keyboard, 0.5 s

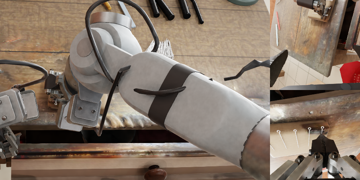R -5 800 682, -23 83 51, -97 -21 -9, 2. L -81 736 595, 17 67 72, 37 64 -67, 100. Camera 831, 13 74 66, 99 -17 0

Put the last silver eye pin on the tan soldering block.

R> r3 z15
